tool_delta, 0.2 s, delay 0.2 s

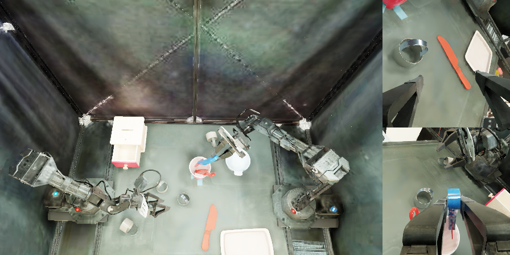R 95 972 355, -74 28 -61, -66 -44 61, 12. L -108 1085 192, 88 46 11, 44 -70 -57, 61. Camera 1233, 0 89 45, 100 0 0

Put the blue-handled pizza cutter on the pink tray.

R502505499500500499491 L500500500500500500500
